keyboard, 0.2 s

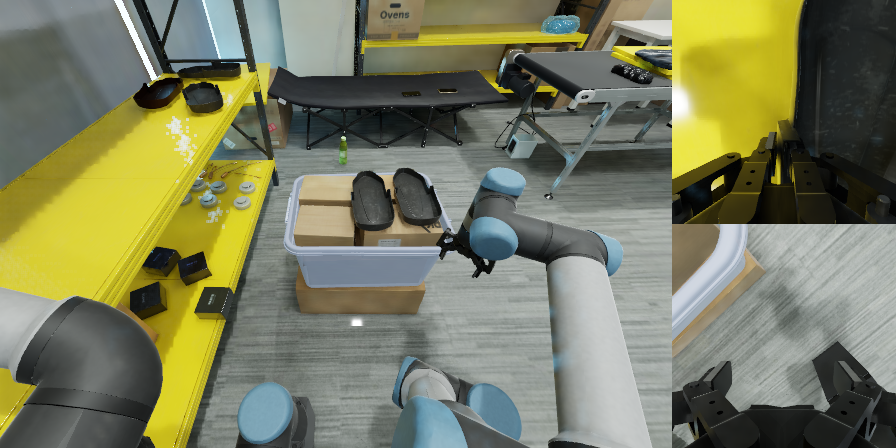R 330 632 445, -2 100 -1, 75 1 -66, 85. L -768 381 35, -21 98 5, -96 -21 17, 9. Camera 1240, -1 72 69, 100 2 0

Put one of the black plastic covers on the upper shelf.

L> a9 f15 s9 q2 x9
